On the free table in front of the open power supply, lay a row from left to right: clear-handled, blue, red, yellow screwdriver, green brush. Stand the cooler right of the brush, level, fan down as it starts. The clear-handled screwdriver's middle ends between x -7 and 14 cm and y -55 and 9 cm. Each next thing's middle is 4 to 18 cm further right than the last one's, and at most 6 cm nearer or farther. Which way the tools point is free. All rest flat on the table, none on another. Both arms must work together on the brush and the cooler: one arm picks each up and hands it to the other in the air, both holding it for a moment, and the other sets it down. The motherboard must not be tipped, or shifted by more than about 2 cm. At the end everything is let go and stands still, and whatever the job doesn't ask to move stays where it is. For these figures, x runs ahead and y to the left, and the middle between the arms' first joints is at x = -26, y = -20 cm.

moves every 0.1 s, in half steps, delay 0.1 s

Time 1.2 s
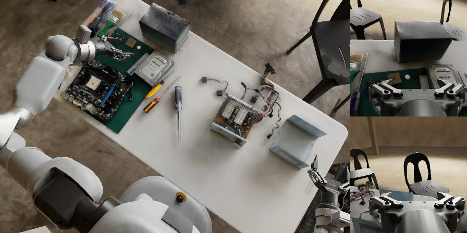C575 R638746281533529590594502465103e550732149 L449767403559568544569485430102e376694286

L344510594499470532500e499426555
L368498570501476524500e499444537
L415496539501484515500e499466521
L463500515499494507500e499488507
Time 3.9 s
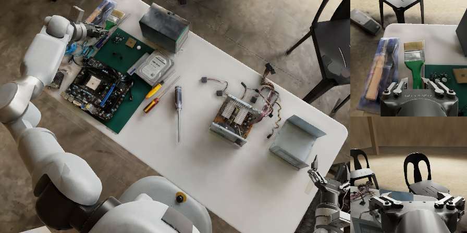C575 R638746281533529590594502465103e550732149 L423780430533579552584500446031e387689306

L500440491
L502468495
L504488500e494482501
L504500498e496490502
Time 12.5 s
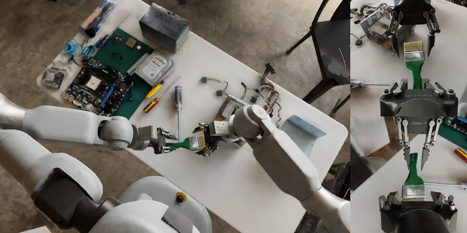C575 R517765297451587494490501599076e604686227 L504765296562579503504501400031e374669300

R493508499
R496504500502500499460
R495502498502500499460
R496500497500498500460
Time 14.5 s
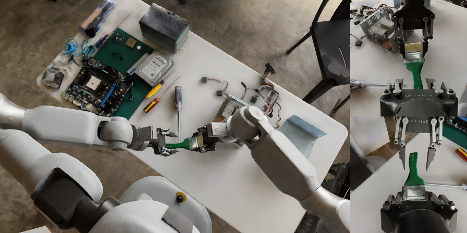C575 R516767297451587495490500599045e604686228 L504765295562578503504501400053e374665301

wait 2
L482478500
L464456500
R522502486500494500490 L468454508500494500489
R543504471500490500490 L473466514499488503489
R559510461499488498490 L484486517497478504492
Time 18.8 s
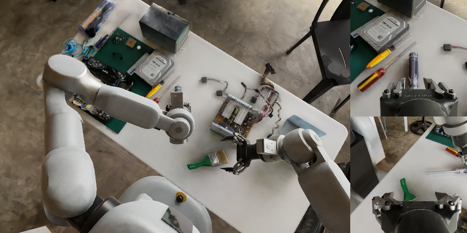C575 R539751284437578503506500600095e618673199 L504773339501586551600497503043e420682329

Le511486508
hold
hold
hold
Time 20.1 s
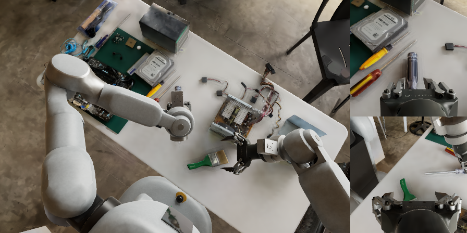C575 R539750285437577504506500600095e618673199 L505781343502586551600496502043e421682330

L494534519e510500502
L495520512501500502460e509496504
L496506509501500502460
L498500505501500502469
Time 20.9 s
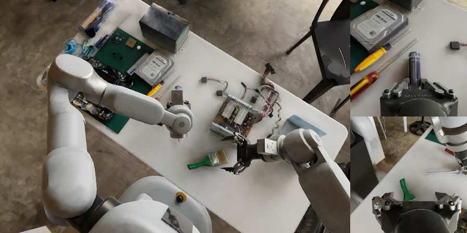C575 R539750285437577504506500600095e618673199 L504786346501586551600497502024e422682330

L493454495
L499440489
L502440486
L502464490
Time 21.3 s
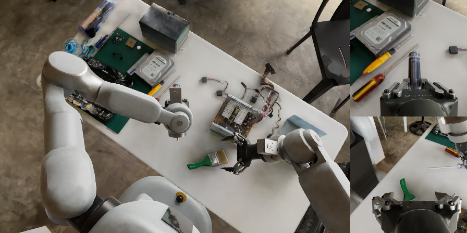C575 R539750285437577504506500600095e618673199 L502778345500586551600498503024e420679330

L506486495
hold
hold
L498498492499516498490
L496498484498532496490
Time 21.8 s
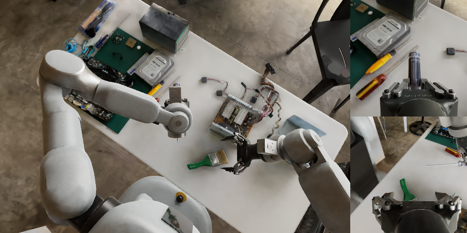C575 R539750285437577504506500600095e618673199 L503775344503586551600497500024e417677330

L489500479496538497490
L493498477496540497490
L493496479497538495490
L493498477495538496490
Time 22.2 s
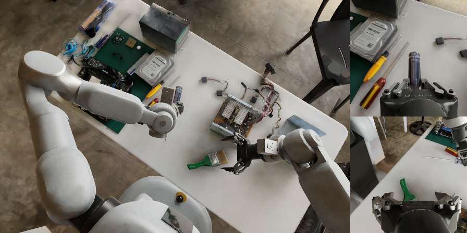C575 R539750285437577504506500600095e618673199 L502775341518587546596494473024e406672327

L491498478496538497490
L492496480498538496490
L492498480496538497490
L490500480496536497490
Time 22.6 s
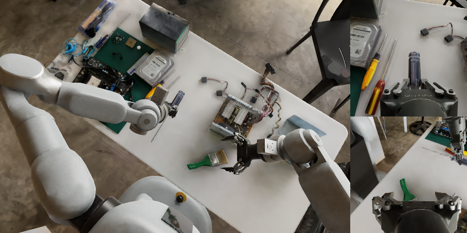C575 R539750285437577504506500600095e618673199 L500775337532587537584491447024e395666321

L492500484497536495490
L490502485496536497490
L487502489496536497490
L491502491498536496490
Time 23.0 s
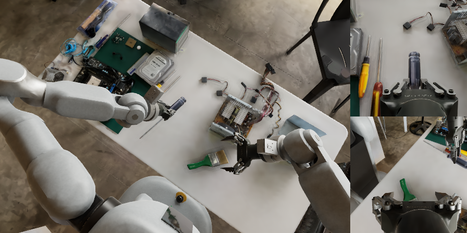C575 R539750285437577504506500600095e618673199 L500774332544587524566487426024e388662316

L486504491496536497490
L491502491496536497490
L489504497498534496490
L492506493498536496490
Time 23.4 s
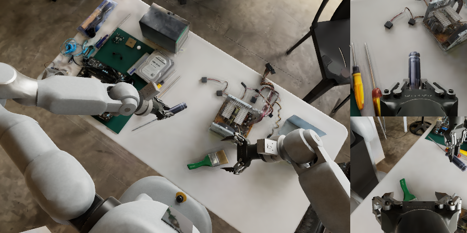C575 R539750285437577504506500600095e618673199 L498774329551586508542484411024e384660313

L485512483497528499490
L481516476497520499490
L484526474497510499490
L488530486
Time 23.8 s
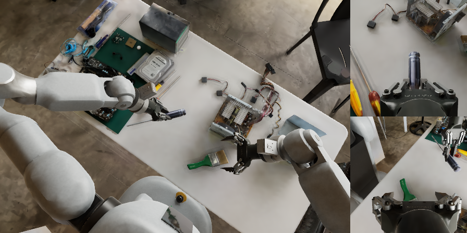C575 R539750285437577504506500600095e618673199 L496776325553585497524482405024e383659313

L492528488
L495524489
L495520491
L496516493
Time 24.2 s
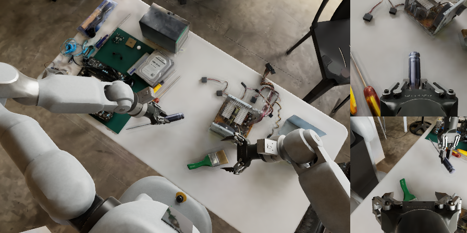C575 R539750285437577504506500600095e618673199 L495781323553585497524482405024e384660313

L496510497
L496510497
L499512498
L499514498
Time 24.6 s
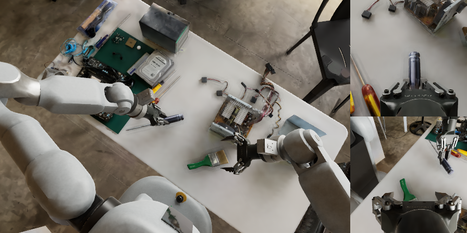C575 R539750285437577504506500600095e618673199 L494783322553585497524482405024e385661314

L497514499
L497510499
L497506499500500500521
L499502498500500500521
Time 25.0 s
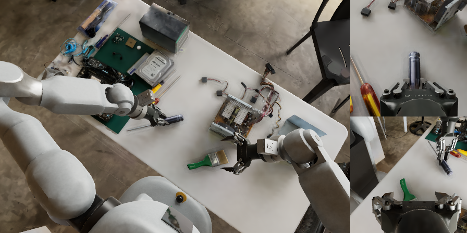C575 R539750285437577504506500600095e618673199 L494785322553585497524482405024e386661315

L499502498500500500518
L499504498500500500506
L499504498
hold
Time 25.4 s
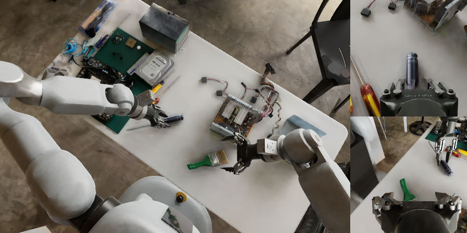C575 R539750285437577504506500600095e618673199 L495785322553585497524482405043e385661314

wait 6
L498470501
L498442501
L495428512502498499488
L486432521501496497488
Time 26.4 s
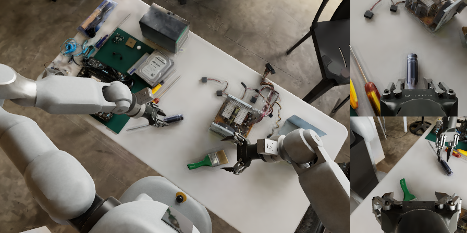C575 R539750285437577504506500600095e618673199 L493779323552585498525482405042e382659311

L468454534504492498491
L460474545506488499500
L454488546504488500500
L454490551505488497500
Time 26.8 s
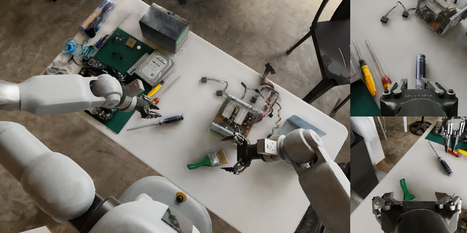C575 R539750285437577504506500600095e618673199 L485772330552585503531484406032e375655304

L451492557506488499500
L449494553504488500500
L451492554504488500500
L450494555506486499500
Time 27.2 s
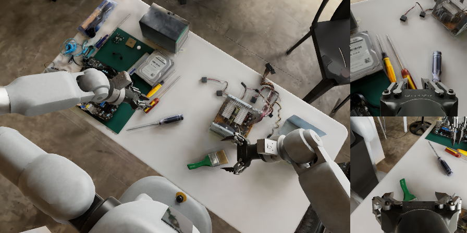C575 R539750285437577504506500600095e618673199 L475771340552585510538487409032e371652298

L450494555506486499500
L448494552504488500500
L448494552504488500500
L447494554506488499500e495482491
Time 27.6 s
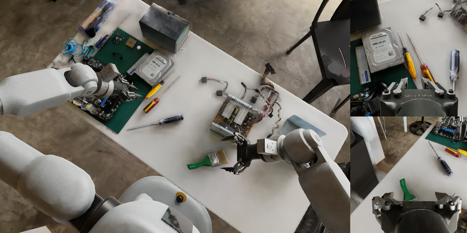C575 R539750285437577504506500600095e618673199 L464771350551584518547490412032e369650294

L447494554504488500500e496482493
L447494554505486502500
L449492553506486499500
L448494552504488500500
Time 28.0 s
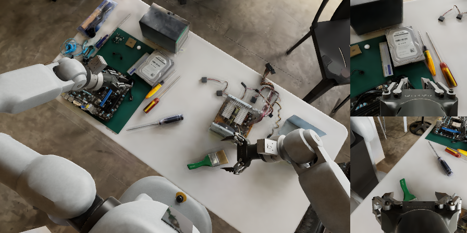C575 R539750285437577504506500600095e618673199 L454770361549584525554494416032e368648292

L445498551504488500500
L446496553504486500500
L443496552504486500500
L446494553504488500500
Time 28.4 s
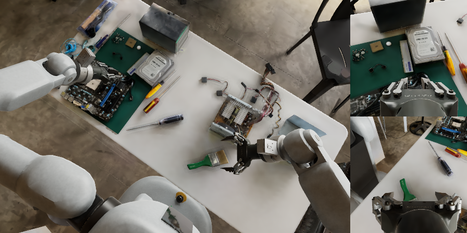C575 R539750285437577504506500600095e618673199 L443770371546583532561496421032e367647291

L448496556504488500500
L451496559506486499500
L456500559506486499500
L457502560505488502500
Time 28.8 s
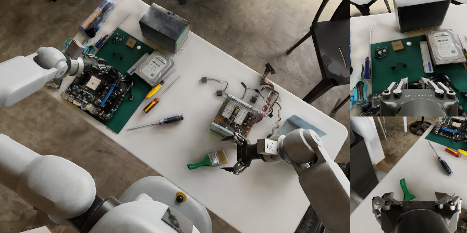C575 R539750285437577504506500600095e618673199 L433769382543581539568499427032e368648292

L459502564504490500500
L462500567504492500500
L463504568
L469504570
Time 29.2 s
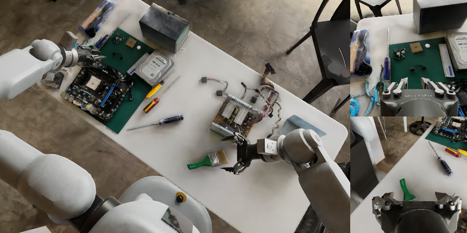C575 R539750285437577504506500600095e618673199 L425771394540581543572501431032e370650296

L478500545
L481500541
L489504544
L488504547
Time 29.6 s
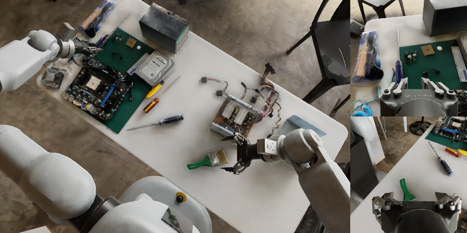C575 R539750285437577504506500600095e618673199 L421772403540581544573501431032e373653301

L487500527
L490500521
L496502522
L497502524
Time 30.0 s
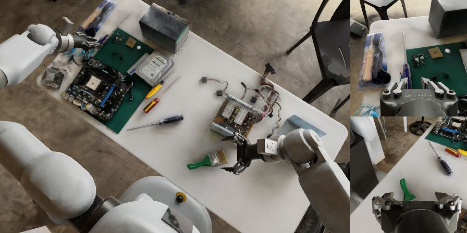C575 R539750285437577504506500600095e618673199 L420773409540580544573502431032e376655305

L494502519
L494502514
L497500511
L498500510
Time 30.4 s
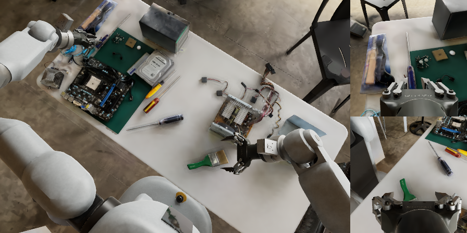C575 R539750285437577504506500600095e618673199 L419773413540580544573502431032e379657308

L499500512
L499502512
L497500508
hold
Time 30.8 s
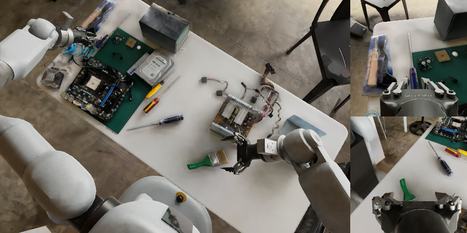C575 R539750285437577504506500600095e618673199 L418774415540580544573502432032e380658309

hold
hold
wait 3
L514520509499494498500
L524540517499488498500
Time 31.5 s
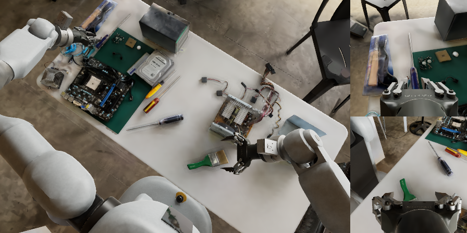C575 R539750285437577504506500600095e618673199 L418774416540580545574501432032e381659310

L527548518498490501500
L518542518499492503500
L507534519
L507530514
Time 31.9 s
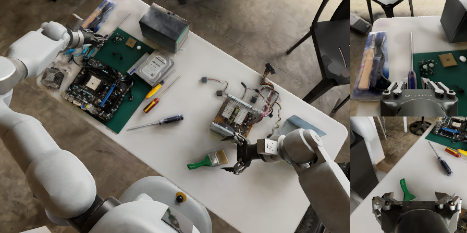C575 R539750285437577504506500600095e618673199 L424783419537580547578501437032e386663315

L498514510500500500468
L496504505500500500468
L496500500500500500480
L500500500500500500483
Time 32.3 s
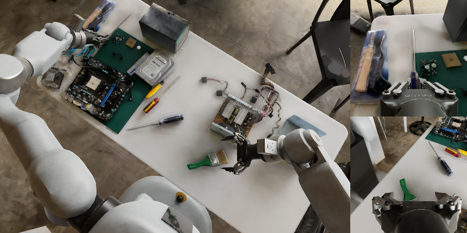C575 R539750285437577504506500600095e618673199 L424785421537580547578501437018e388665316

L500500500500500500483
L500500500500500500483
L497478495
L495456491
L496440493
L504440494
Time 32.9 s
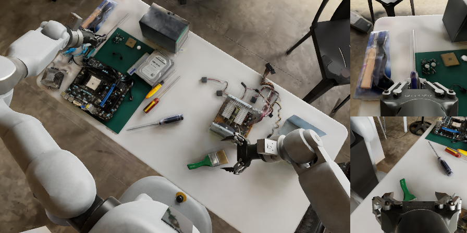C575 R539750285437577504506500600095e618673199 L422780419536581546578501438018e385662314

L507464496
L509486500
L507496501
L504496503
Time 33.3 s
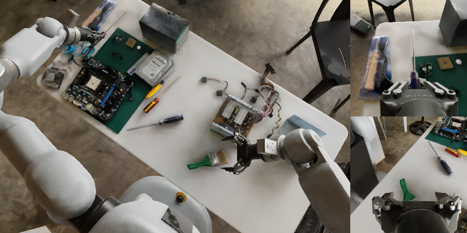C575 R539750285437577504506500600095e618673199 L422775418537581546578501437018e382659311

L504496503
L504496503
L504496503
hold
hold
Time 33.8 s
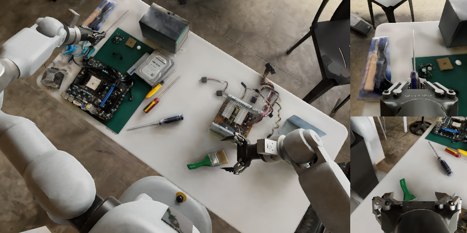C575 R539750285437577504506500600095e618673199 L423774418537581546578501437018e381659311

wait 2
L492488475500508500490
L483476450500518500490
L485474436500522500490
L497478434500522500490
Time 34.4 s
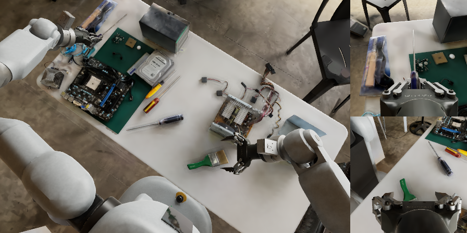C575 R539750285437577504506500600095e618673199 L420771412540581544573501431018e378656307

L512482431499520498490
L516484431499518498490
L527488430499516498490
L534490431501512497490
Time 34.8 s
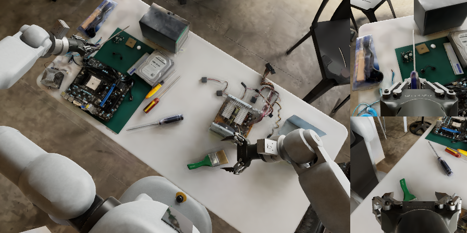C575 R539750285437577504506500600095e618673199 L420768398545581538563502422018e372652299

L539496432501510497490
L540502430499510498490
L543506431497510499490
L544506432497510499490
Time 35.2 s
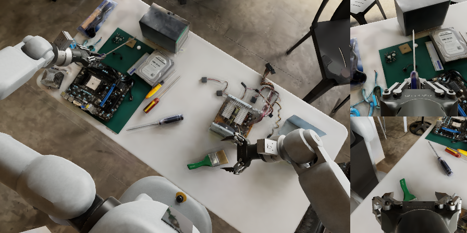C575 R539750285437577504506500600095e618673199 L427766386548580536558502418018e368648292

L546508431497510499490
L543508431498510501490e497478490
L544508432498510501490e498478492
L546502436499508498490
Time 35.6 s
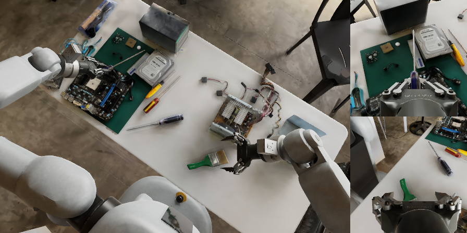C575 R539750285437577504506500600095e618673199 L435767374550581532552502415018e366645289

L546504436499508498490
L544508432497510499490
L544506432497510499490
L542506433500508500490
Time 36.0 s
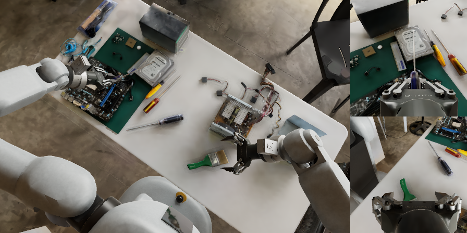C575 R539750285437577504506500600095e618673199 L444767362552580529547501412018e366643287

L541506432498508501490
L544506428497510499490
L541506432497510499490
L541508432497508499490
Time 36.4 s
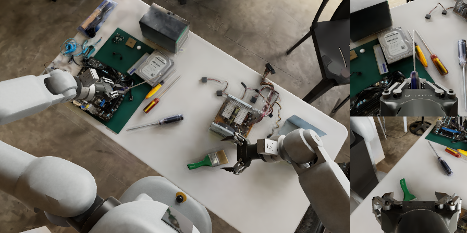C575 R539750285437577504506500600095e618673199 L452768350553581526542502409018e365642286

L542506433497508499490e507490510
L540506430497508499490e508490512
L545502434499510498490
L547504433499510498490
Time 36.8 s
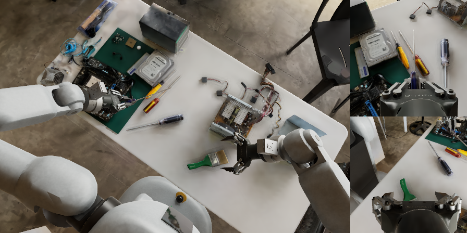C575 R539750285437577504506500600095e618673199 L460769338554581523537502407018e366640287

L544506432497508499490
L540506430497508499490
L541504432498510501490
L542506429498510501490
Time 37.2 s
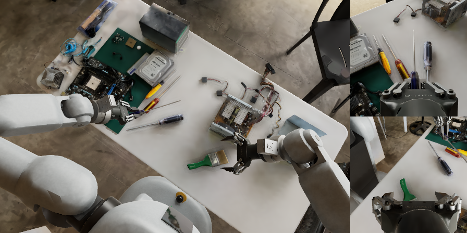C575 R539750285437577504506500600095e618673199 L468769326556580520532502405018e367641289

L543510431497510499490
L538516429496510500490
L532528441497506499490
L526536451
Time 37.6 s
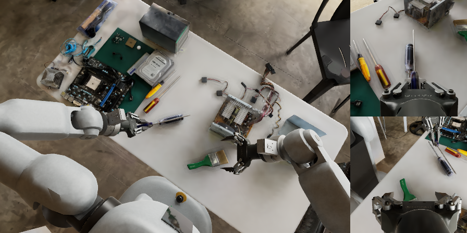C575 R539750285437577504506500600095e618673199 L477772314557580517526502403018e369645294

L513530464
L504530478
L502532486
L499534489
